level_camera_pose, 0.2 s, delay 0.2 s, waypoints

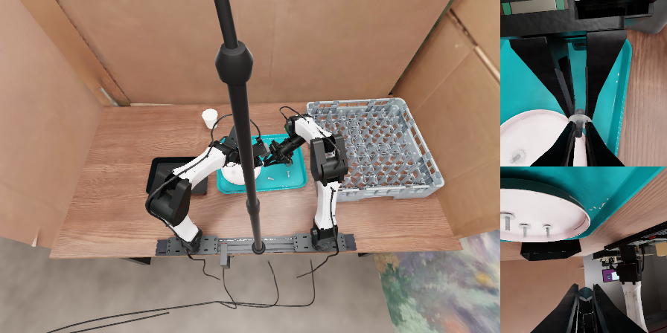R 49 863 495, -76 55 -34, 36 -9 -93, 10. L 25 845 486, 63 75 19, 32 -2 -95, 7. Camera 989, -1 87 49, 100 2 0
R512716374424555466536491407010 L506711371563575519532498405007

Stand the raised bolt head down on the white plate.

R512716374424555465536491407023 L506711371563575519532498405000
